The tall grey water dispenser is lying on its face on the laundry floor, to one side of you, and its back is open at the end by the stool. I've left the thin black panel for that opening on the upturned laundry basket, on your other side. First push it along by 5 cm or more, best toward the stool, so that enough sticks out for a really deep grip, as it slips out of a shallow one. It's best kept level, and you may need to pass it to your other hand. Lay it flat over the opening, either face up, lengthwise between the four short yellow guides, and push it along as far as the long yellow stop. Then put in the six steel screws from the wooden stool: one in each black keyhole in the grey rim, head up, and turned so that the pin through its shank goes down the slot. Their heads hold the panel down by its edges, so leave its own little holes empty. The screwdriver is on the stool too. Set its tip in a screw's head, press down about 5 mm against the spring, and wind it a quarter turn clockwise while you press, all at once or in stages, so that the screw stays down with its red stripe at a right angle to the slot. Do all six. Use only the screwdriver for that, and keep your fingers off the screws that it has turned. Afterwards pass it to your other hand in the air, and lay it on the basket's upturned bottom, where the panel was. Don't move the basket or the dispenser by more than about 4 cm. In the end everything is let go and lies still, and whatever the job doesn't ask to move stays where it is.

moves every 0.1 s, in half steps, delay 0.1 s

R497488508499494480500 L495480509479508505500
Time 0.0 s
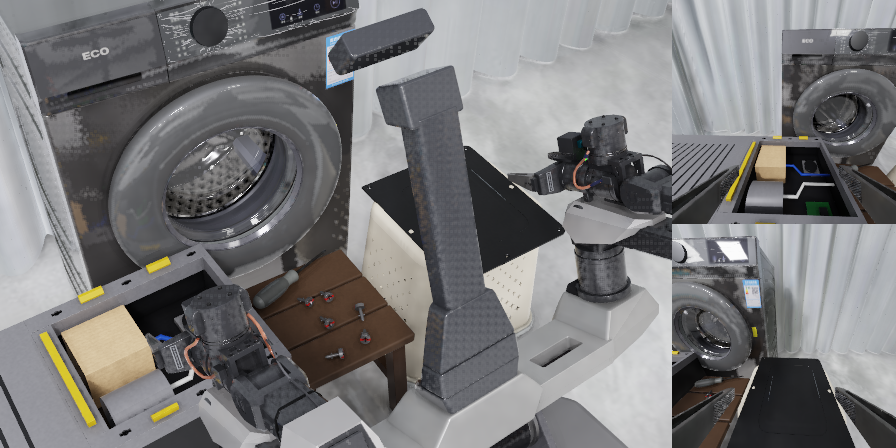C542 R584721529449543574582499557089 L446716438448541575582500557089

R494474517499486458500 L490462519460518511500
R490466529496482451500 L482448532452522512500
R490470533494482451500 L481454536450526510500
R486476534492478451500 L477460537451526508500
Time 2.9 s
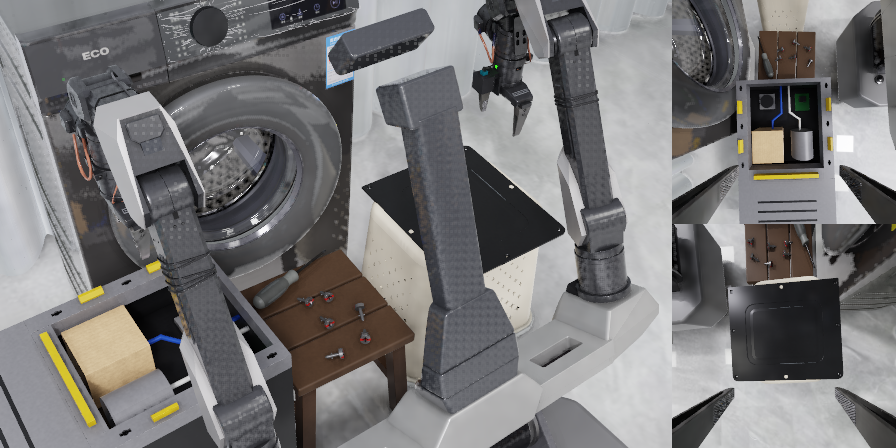C542 R580730573500600499451501587089 L422713474499600499552500415089

R513516508502500502460 L524510515506510499460
R534538518502498502460 L554524531513520496465
R554558523500498502475 L579534544517528494484
R565578525500500502487 L596542551519534492494
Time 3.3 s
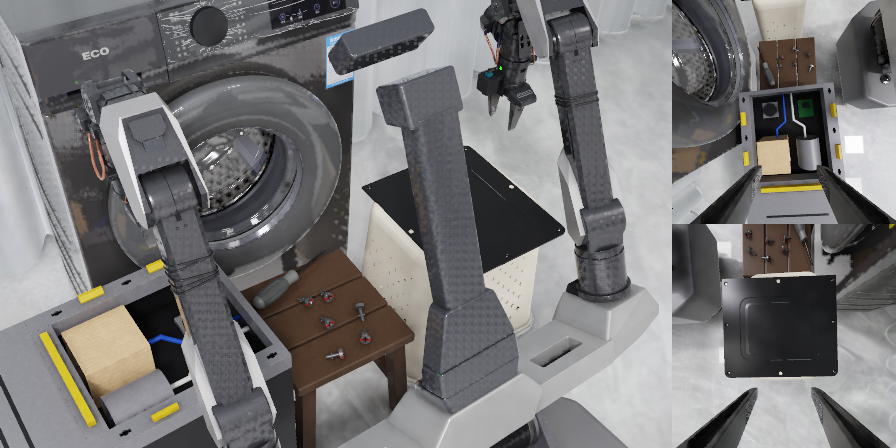C542 R583733577498600503448497585041 L428715480500600507545506411044

R569588525498500502500 L602542553521538493500
R568594523498500502500 L602544553521540493500
R564598522498500502500 L602546551521542493500
R547600512 L602546551521544493500
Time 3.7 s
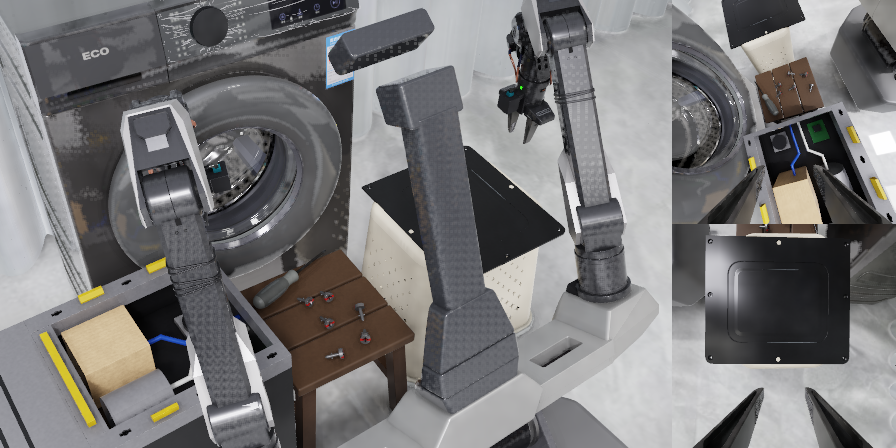C542 R595748584496600505445493583033 L447723491508597522522519404041

R530600506 L602548551521544493500
R513578496 L602552553521544493500
R503556490 L602552551521546493500
R499528492 L603554549521546493500
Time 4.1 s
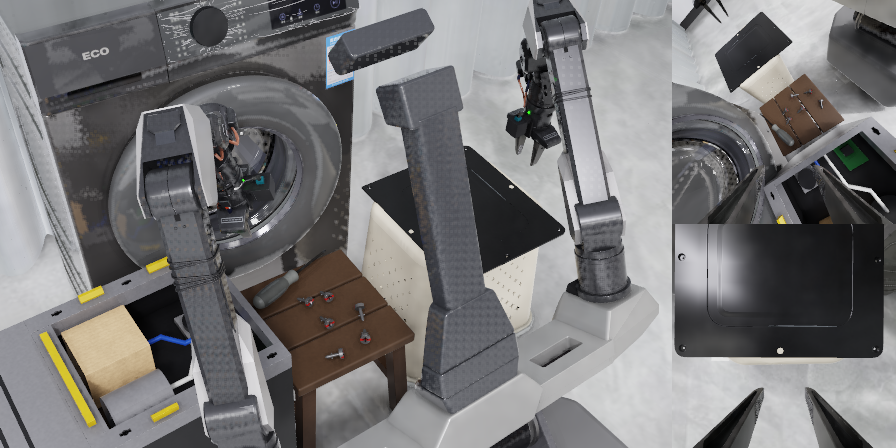C542 R600763586496600505446494584033 L466731503520592534494535407041

R499512494 L601554549521546493500
R499506494 L600554551523548493500
R501506494 L600556551523546493500
R501506494 L600558551525546493500
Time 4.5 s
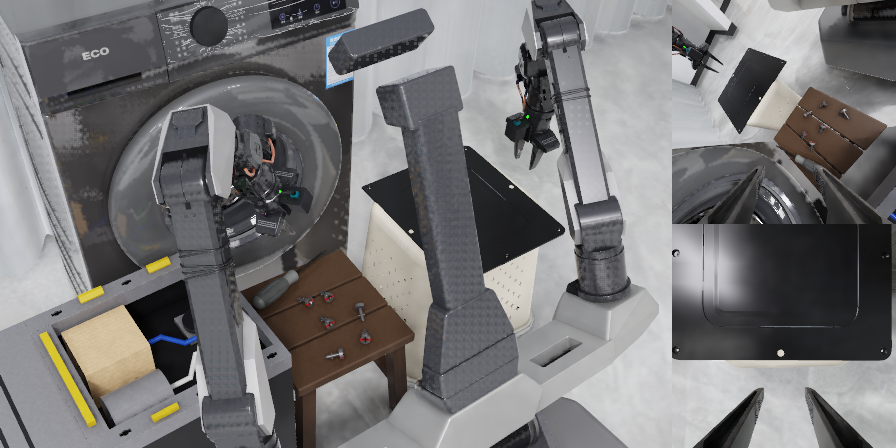C542 R600764586496600504446494584033 L483738513534585540471550419041

R501506494 L601560549525548491500
R501504496 L598558553528546489500
L596558555528544487500
L596562553528544485500
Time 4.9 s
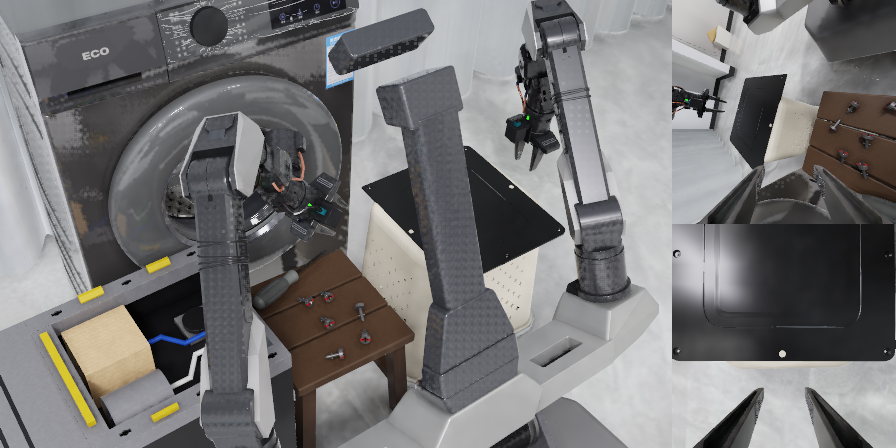C542 R600765586496600504446495584033 L504749524555573540449568447041

L594566552530542484500
L589572548531538478500
L583574545532534472500
L560576532529520463500
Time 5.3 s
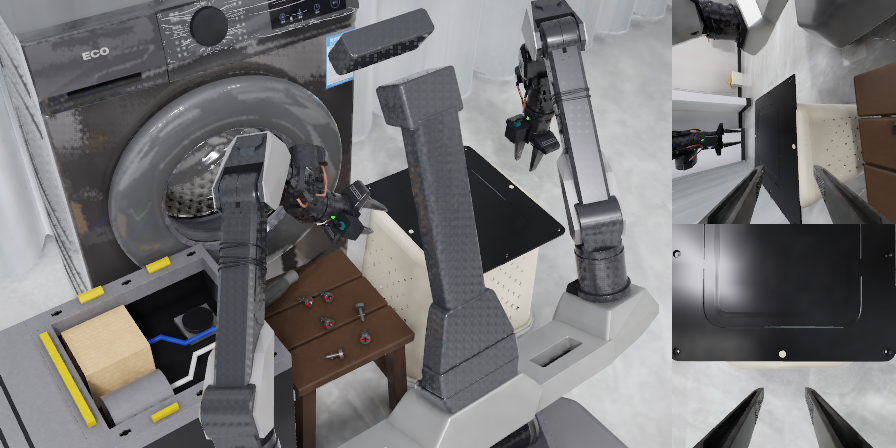C542 R600765586496600504446495584033 L523758535576554536450584480041

L539574523524510457500
L511568507515502460500
L496562501513496465500
L490548497510494469500
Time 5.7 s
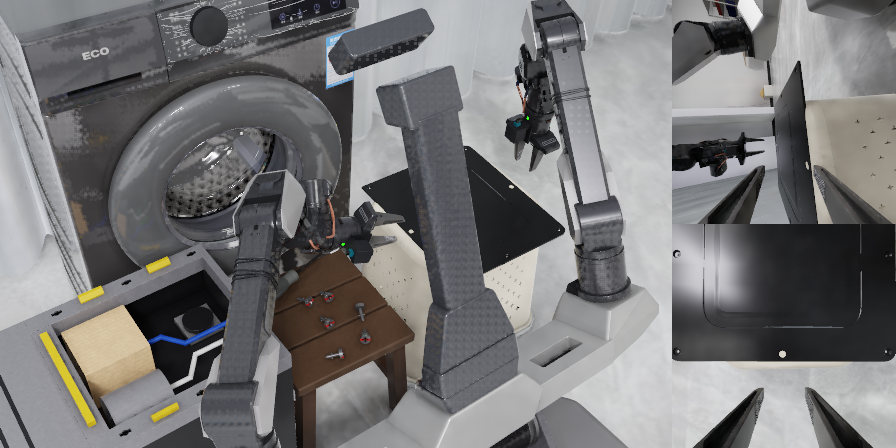C542 R600765586496600504446495584033 L531768539590523536476597498041

L489542493510496471500
L489538491507498479500
L491534493504498486500
L492518499503498494500
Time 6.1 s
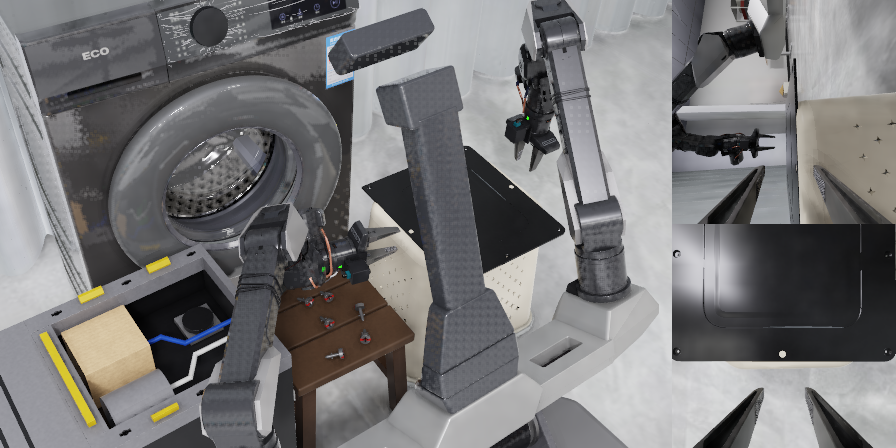C542 R600765586496600504446495584033 L531774538592504539495600503041

L492504503
L492500503
L494500503
L494500503
L492500503
L494502501
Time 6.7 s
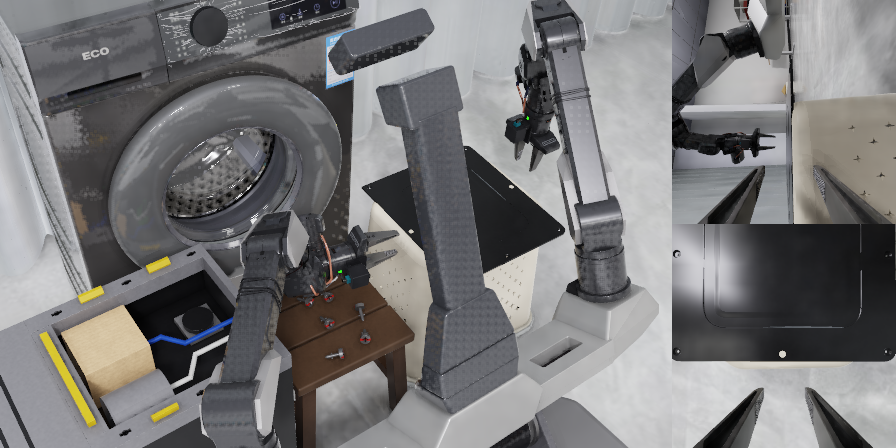C542 R600765586496600504446495584033 L530775538592502539496600504041

hold
hold
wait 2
R497520496
R495540491
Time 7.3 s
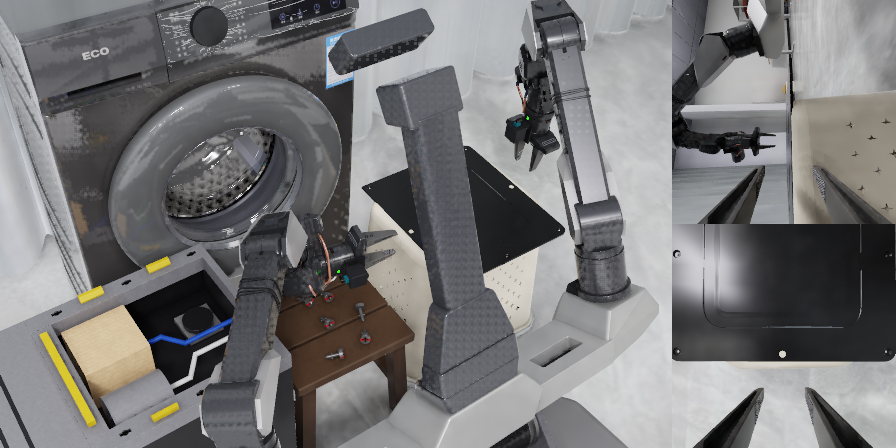C542 R600765586496600504446494584033 L530775538592502539496600504041

R496552487
R496550485
R497538492
R499528496
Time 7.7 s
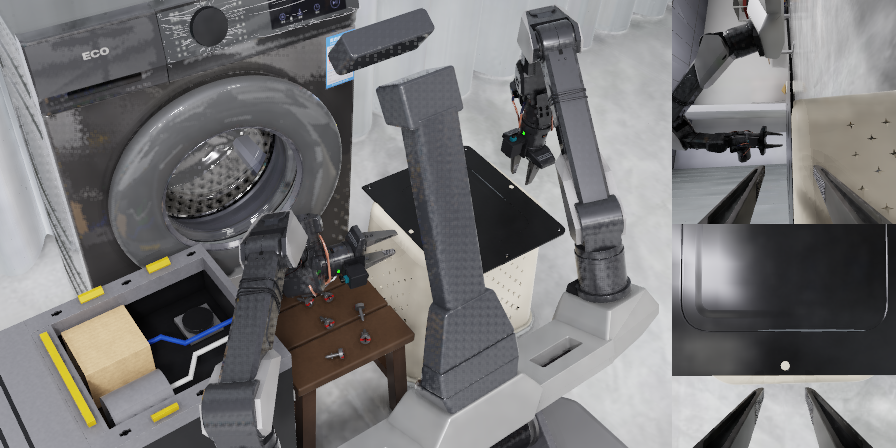C542 R599774584495600504446494584033 L530775538592502539496600504041

R502514502
R502506500
R492500497
R485500492
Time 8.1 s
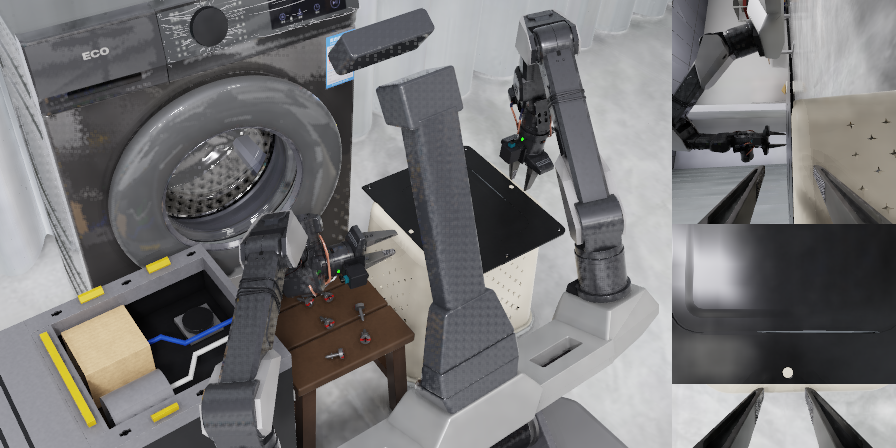C542 R599776583496600503446495584033 L530775538592502539496600504041

R470500480
R460500469
R452500462
R451500457
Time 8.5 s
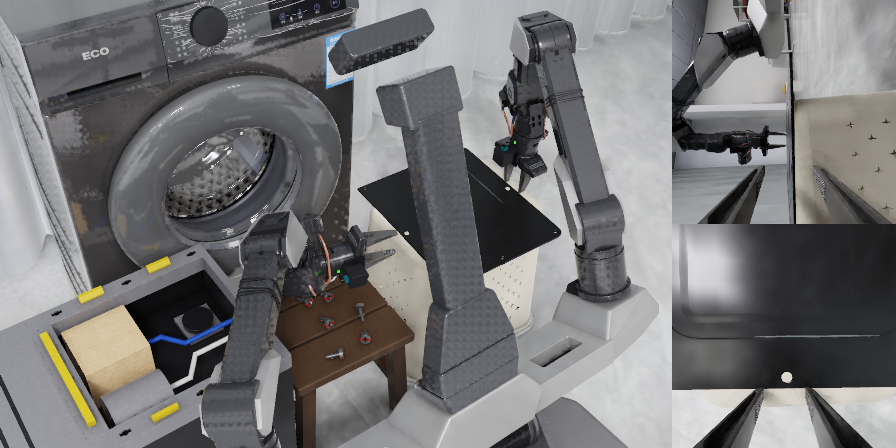C542 R594776581497600505447494585033 L530775538592502539496600504041

R453500458
R453500458
R455500460
R458500462
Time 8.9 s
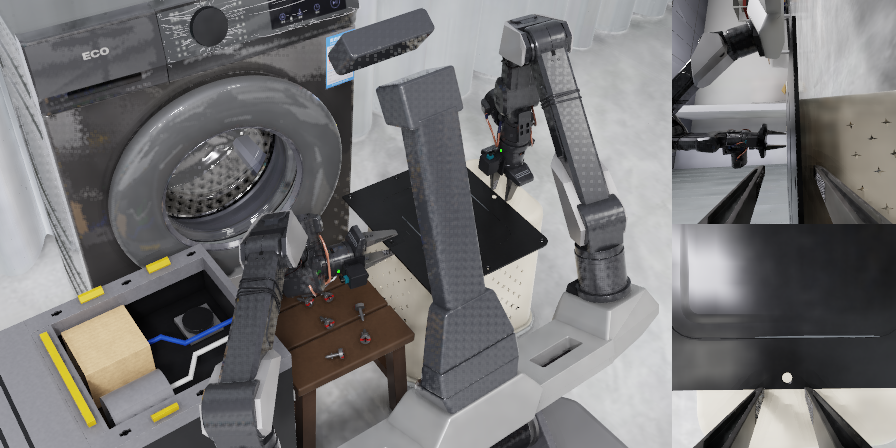C542 R587776575497600505447494585033 L530775538592502539496600504041

R464500469
R469500474
R490484487
R506468499
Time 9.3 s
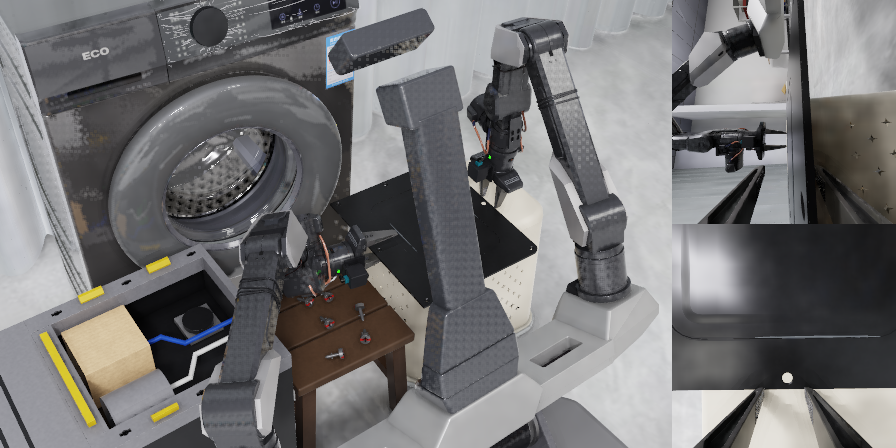C542 R581776569497600504447495584033 L530775538592502539496600504041

R513444506
R512426514
R504444519508500503500
R500472518508500503500
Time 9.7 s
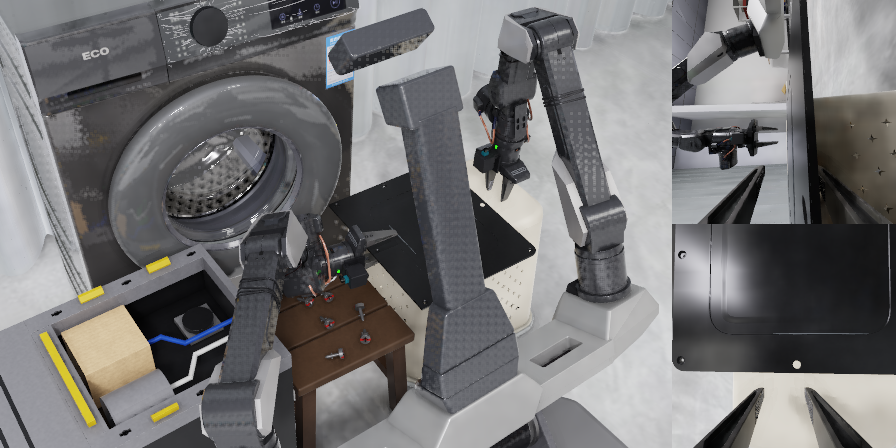C542 R583768567497600501446498584033 L530775538592502539496600504041

R499492508
R499496506
R499496506
R499496506
R499496506
R499498504
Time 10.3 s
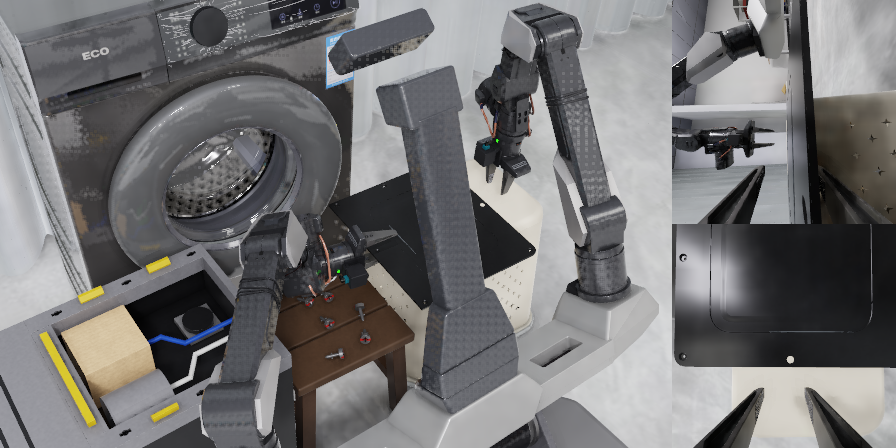C542 R583766568496600502446496584033 L530775538592502539496600504041

hold
hold
hold
R519458512498496498510 L498500504
R537418523496494498510 L495500507
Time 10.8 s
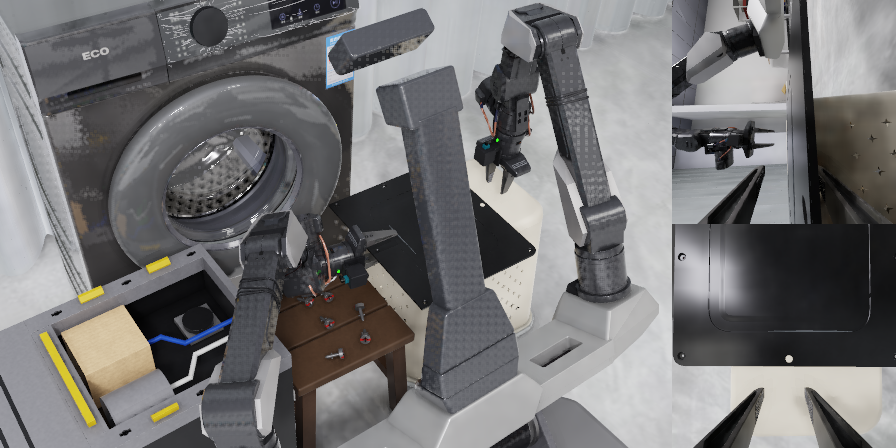C542 R583765568496600501445497583034 L530775538592502539496600504041

R538418533507514507507 L493500509
R533442528512534516500 L493500511
R521474509506540519500 L495502505498500502460
R511492495499542522500 L498502502498500500460
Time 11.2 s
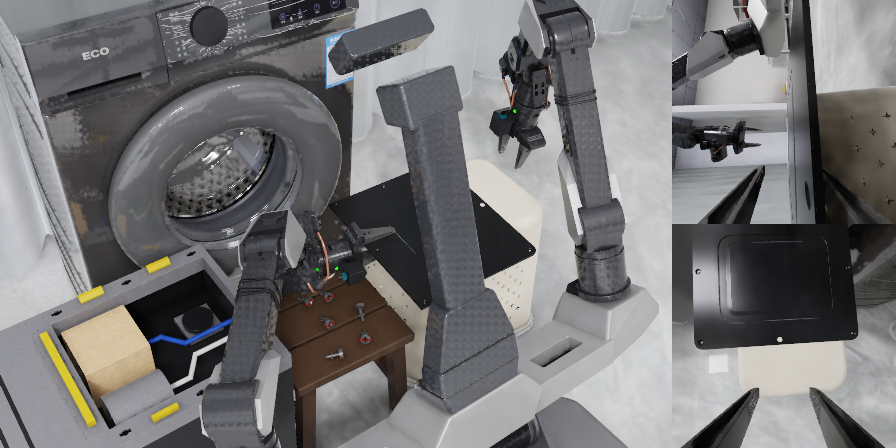C542 R589752574489599506456490589042 L529775540592502539496600505034

R501502490495540524500 L500502500498500500474
R499502490495540524500 L500500502500500500494
R495500489495538526500 L500498502
R495498489495538526500
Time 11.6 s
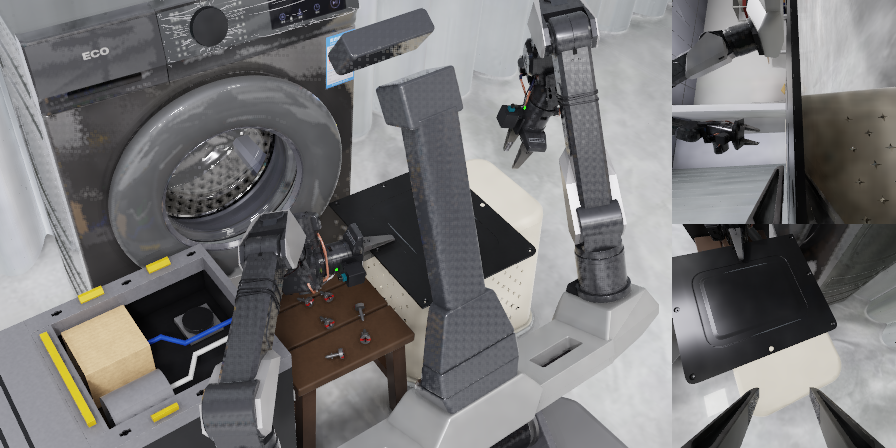C542 R588752573473596509485487598042 L529776540592502539496600504005

R495498489492538527500 L498492498
R493496489490536527500 L497486494
R494494487490536527500 L494462485
R491492489490536529500 L493444475502502498497
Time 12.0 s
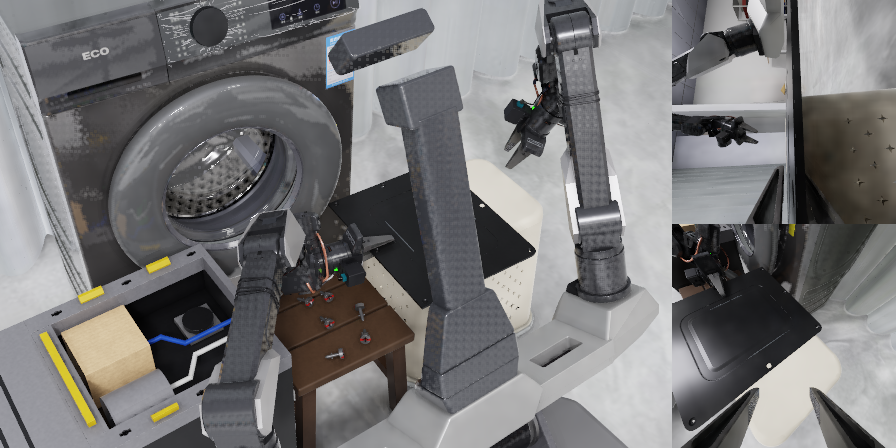C542 R586750571457589513513492599042 L528775539592503539495600503005

R492490487488534531500 L496416465502500500497
R492488487488532531500 L499398460502496500497
R492486487488532531500 L508376457504492502497
R490482487488530533500 L518366452506492503497
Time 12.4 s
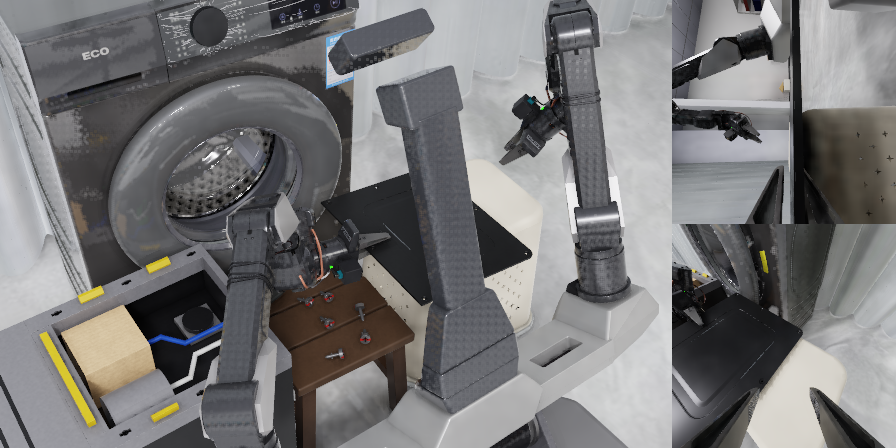C542 R583748570442579518537506593042 L526765531590507543493600498005

R490478485487528535500 L517366450506490503497
R490474485489526535500 L513368449504486502497
R487466488500516532500 L511372449501484504497
R487458492512506530500 L509368447503484504497
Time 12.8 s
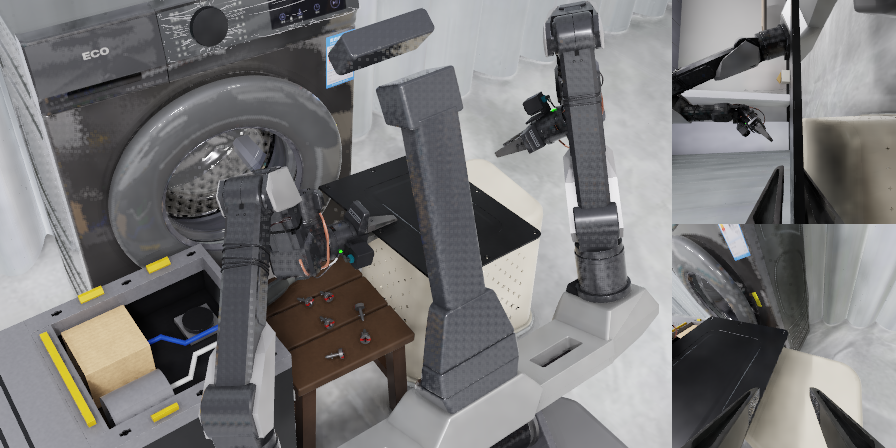C542 R580742568427564525549523584042 L527746522584514552488599493005

R476462495524490515500 L507366446504480502497
R466470496534480502500 L501366448504478501497
R451470492536470501500 L495366445504476499497
R442472482534466502500 L491368444504476497497
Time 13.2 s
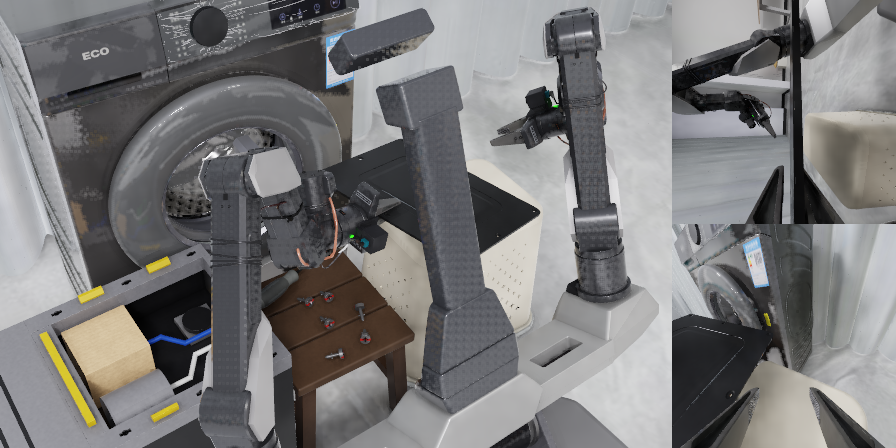C542 R576735568420551530541511591042 L526727512573522565484598486005

R438472478532466504500 L479372443505472495497
R437470474532464504500 L471376444505468495497
R438468468533464506500 L458386446505466491497
R438466466533464506500 L454392448508468487497
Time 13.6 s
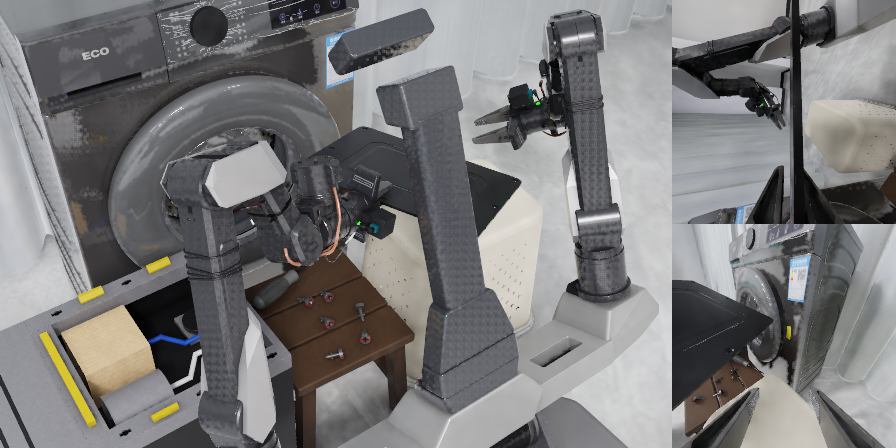C542 R564729565413544522519489598042 L520710502555526579485597479005

R438466462533466508500 L444408452508466487497
R439464460531466510500 L439418456506466487497
R443464456533466510500 L435428459506466485497
R446464453533466510500 L431432459508466483497
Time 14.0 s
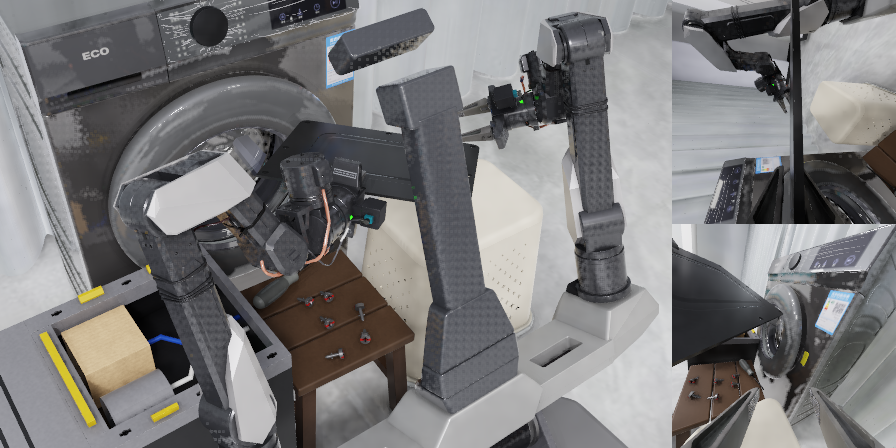C542 R554723560407536512500469595042 L510699495536525590493597476005

R448462451533466512500 L426440462508466483497
R450460449532468514500 L426444464506466483497
R454456448532468516500 L437452472506472485497
R459456444532470518500 L449458475506478487497
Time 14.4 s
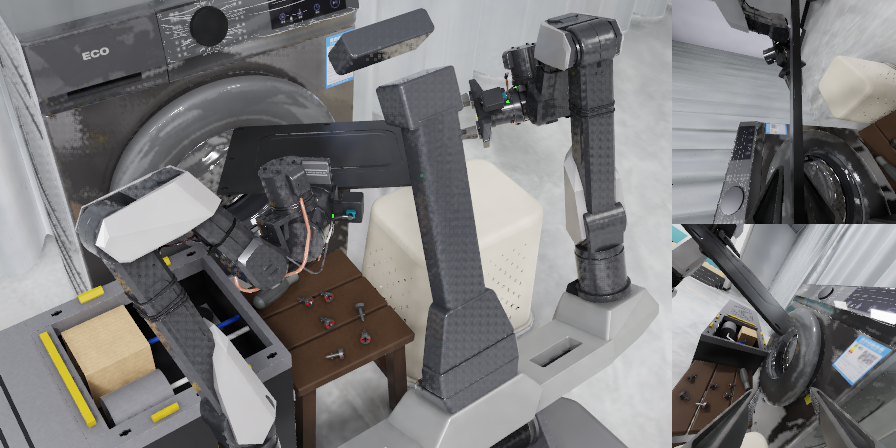C542 R543714550404526496481444580042 L494690487511522597505597477005

R463456445534470520500 L468470484505488491497
R465458443534470520500 L479476489505492493497
R469456442532472520500 L493482495505498493497
R471452440531474522500 L498486498503500494497
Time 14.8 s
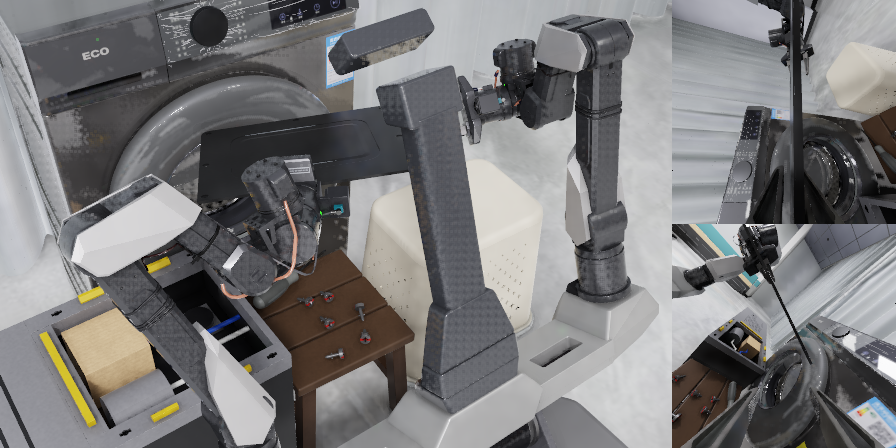C542 R536706541403516482476424560042 L487686484502521598510597479005

R477450441533474524500 L500488500503502494497
R481452441533474526500 L500488500503500494497
R485452442531476526500 L500486502505500495497
R488452440531478528500 L500486502505500495497
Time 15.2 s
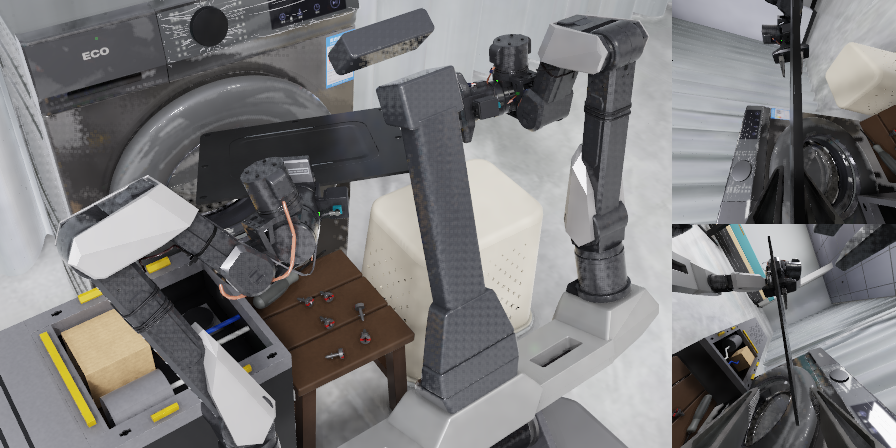C542 R531696530405506468482408536042 L487686484502521598510597478005

R493468463518486516500 L502490500
R498490484503494504500 L500494500
L500496500
hold
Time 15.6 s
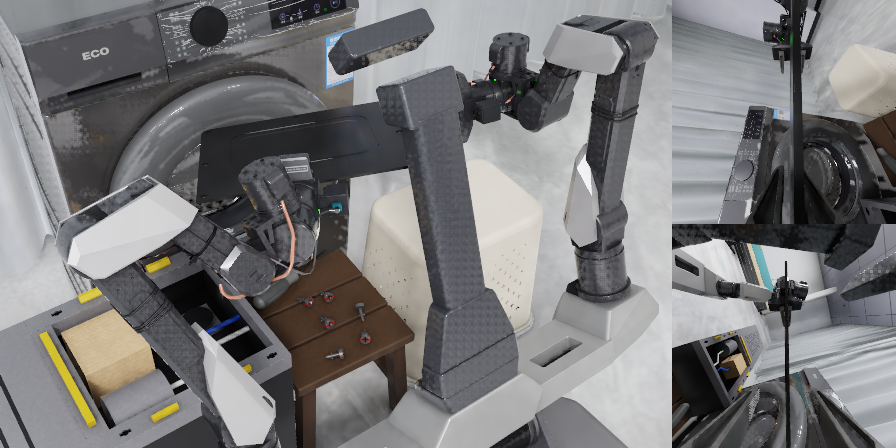C542 R530691524408501461488404525042 L487685484503520598512597480005

hold
hold
hold
hold
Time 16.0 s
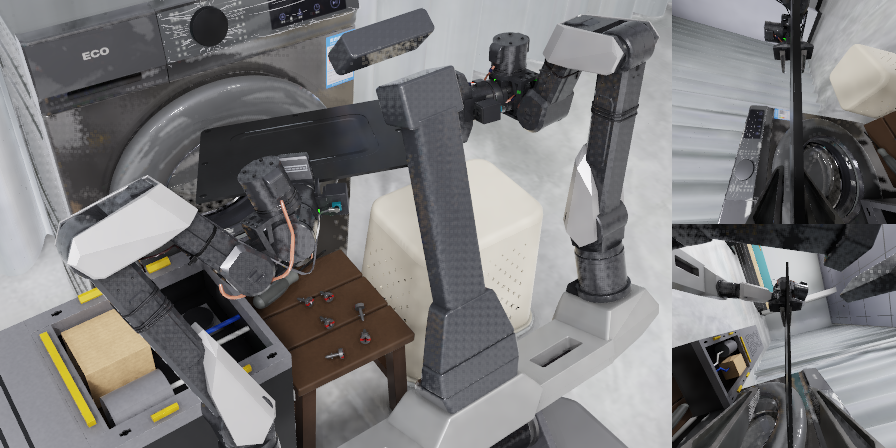C542 R530691524408501461488404525042 L487685484503520598513597480005

R479498491
R458496483500500498500
R447490475
R447486473502496498500
R451492476
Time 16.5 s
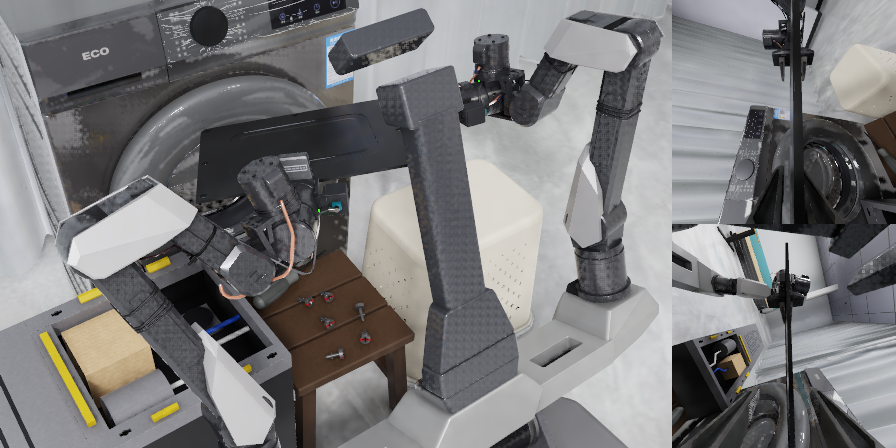C542 R522691521408503462487404525042 L487685484503520598513597480005

R455494476
R460500481
R466504482
R479504489500498498460
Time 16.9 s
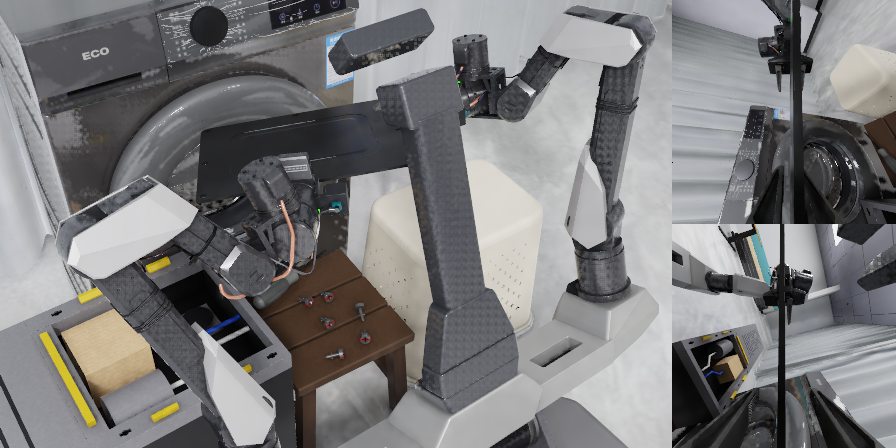C542 R514690517408503461487404524042 L487685484503520598513597480005

R491504495500498498460
R498502502500500500472
R498502502500500500491
R498504502
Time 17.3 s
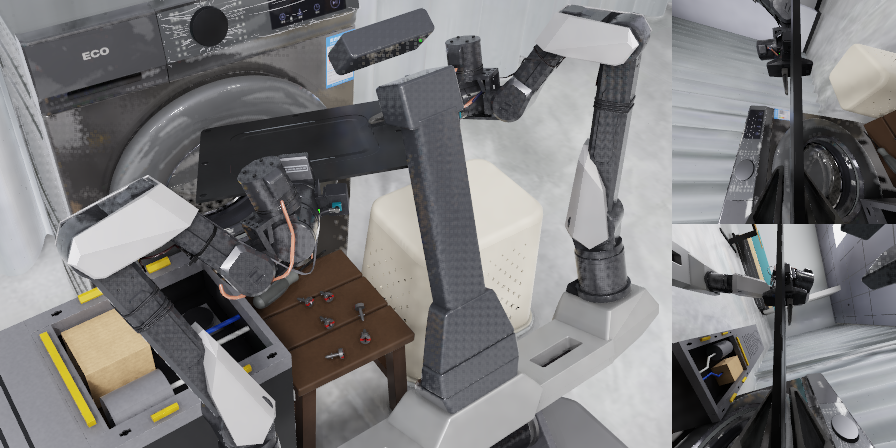C542 R513690516408503460486404524005 L487685484503520598512597480005

hold
R500504502
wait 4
L500500502500500500537
L500500500500500500537
L498502500498498502527
R500490500 L498504500498498502507
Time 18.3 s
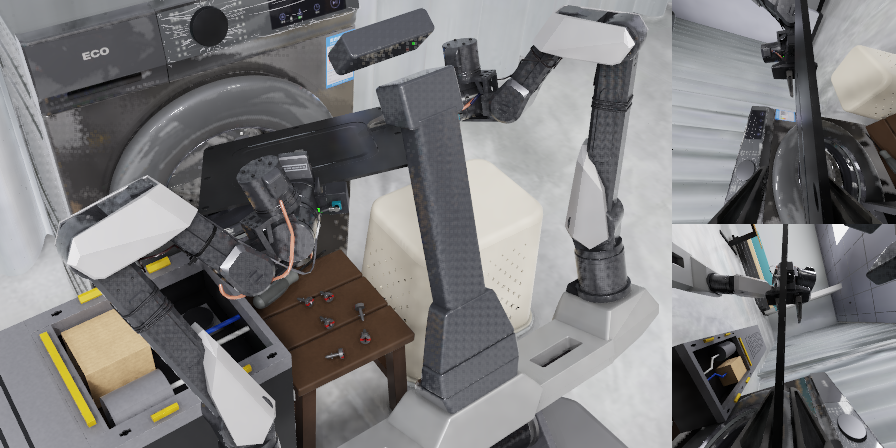C542 R512692516409505460483405525005 L487684484503519598513597481037

R500486500 L500506500
R500488502 L500506500
R502488500 L500506500
R502490500 L500504500
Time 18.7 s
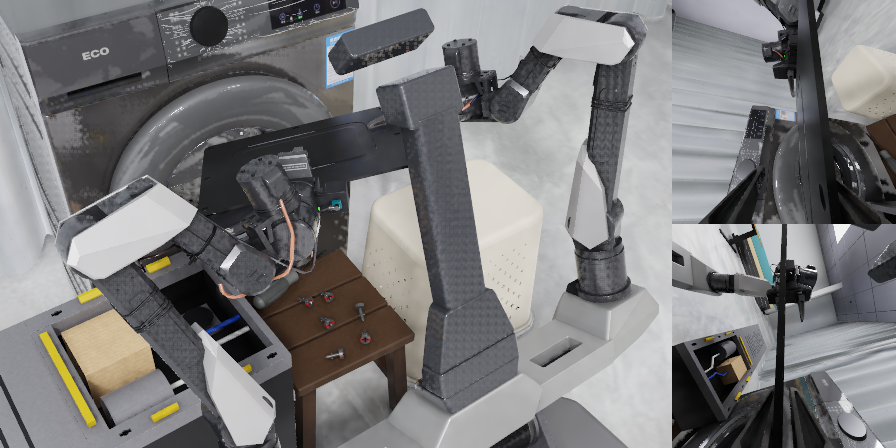C542 R512692516408505460484405525005 L487684484503519598514597481040

R500492498
R500496498 L503502494500504500500
L505500491500508500500
L508496481501516496500
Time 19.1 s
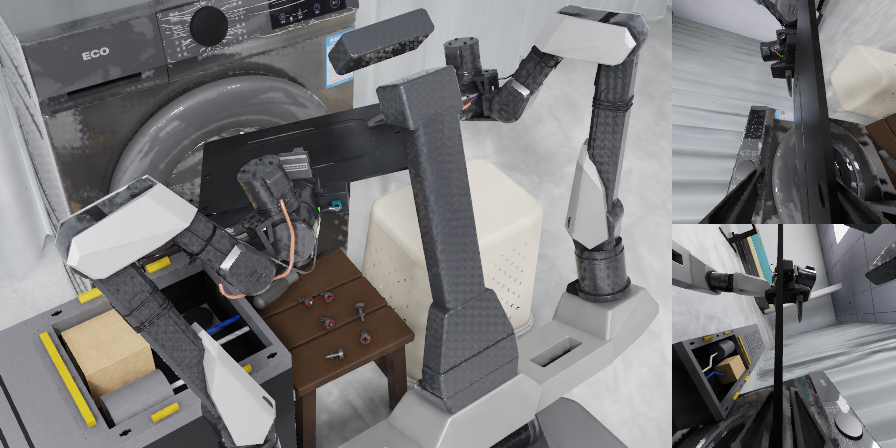C542 R512691517408505461485404524005 L487684484504519598513597480040

L512490471501522492500
L513486463503526490500
L517486460503528490500
L517488460501530490500
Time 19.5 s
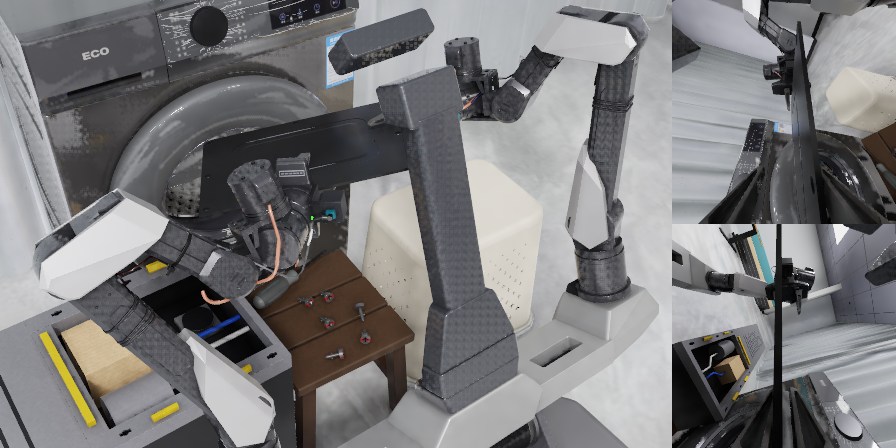C542 R512691516408504461485404524005 L490683478519518596514597479040

L517488458501532490500
L513486461503528490500
L513482465503524490500
R494504497 L509488475501518492500
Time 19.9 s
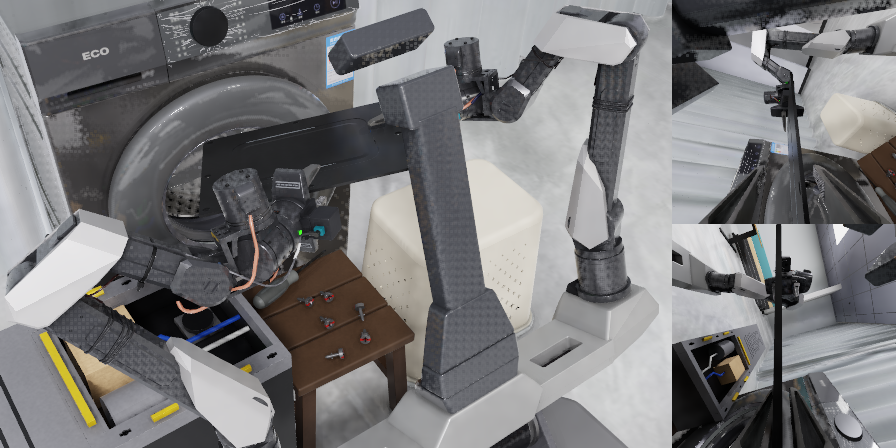C542 R512691516408504460485404524005 L494682471539516590514596476040

R490510497502496500497 L506490485501512494500
R477526491504494501497 L501494494
R465542487506492501497 L500494498
R452562480508488501497 L500496498
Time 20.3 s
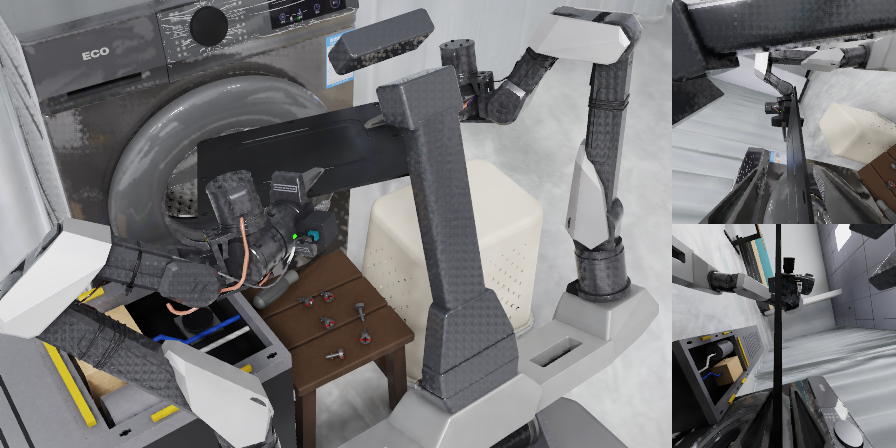C542 R510692515409503458487403520005 L495681468546515588515596476040

R443574475510484499497
R435584472510482499497 L496508534492494515510
R433586473510482499497 L491520569482488534510
R434588477510482501497 L472532591473480541506
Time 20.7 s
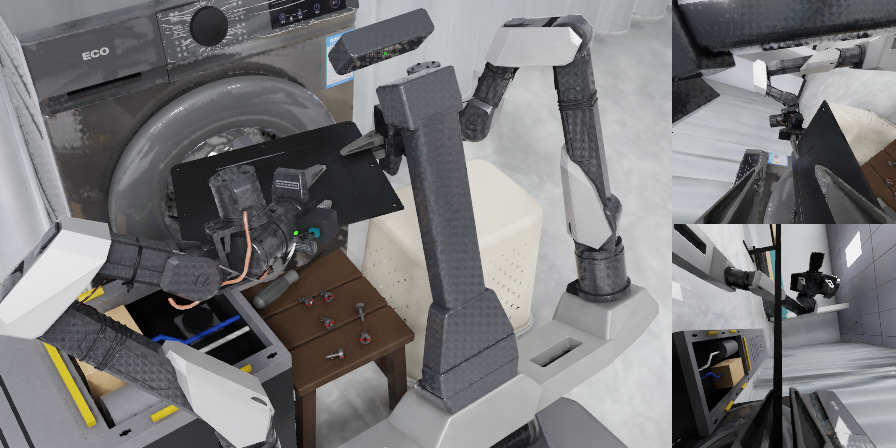C542 R500703511414504449490401509005 L495682471544521587509596472047

R436590478508482501497 L462540592467478538500
R436594482506482501497 L443546583463478534500
R436594484504484501497 L434550578462478531500
R439596488502486500497 L415554566458476527500
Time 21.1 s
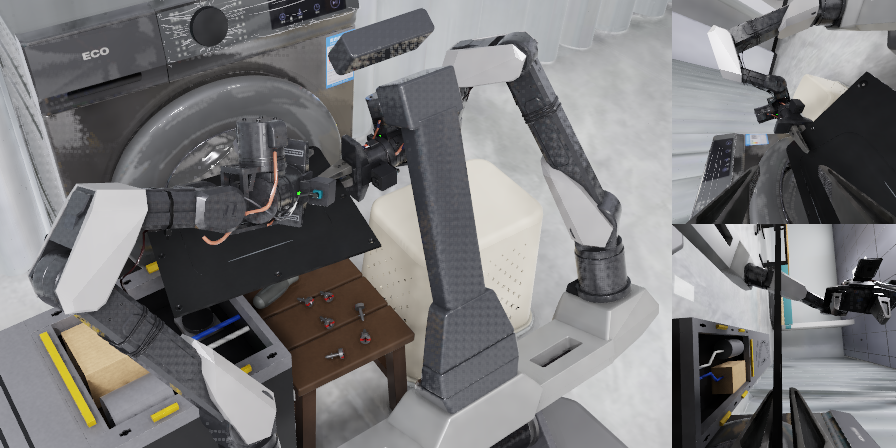C542 R488717508420504440494400501005 L488690487526549583491587451050

R441598490500486500497 L408554557457474521500
R442600493498486500497 L398554539456472516500
R444600497498486502497 L393552529456472513500
R446602499498488502497 L389548514455470508500
